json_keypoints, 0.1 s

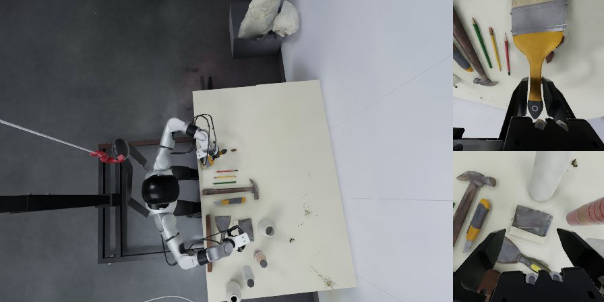R 344 -251 118, 53 18 -83, 31 -95 0, 82. L 269 176 92, 27 -13 -95, -9 98 -16, 21. Camera 283 -45 1360, 3 18 -98, 99 -11 1
{"right": {"points": [280.2, -272.6, 217.5, 328.4, -203.2, 118.3, 359.9, -299.7, 118.1]}, "left": {"points": [236.2, 191.8, 206.6, 267.2, 196.3, 89.0, 270.9, 156.2, 95.6]}}

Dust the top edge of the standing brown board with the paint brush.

{"right": {"points": [280.1, -272.7, 217.4, 328.2, -203.3, 118.1, 359.8, -299.9, 118.0]}, "left": {"points": [258.4, 199.4, 210.1, 297.1, 196.3, 96.1, 298.9, 176.6, 99.0]}}
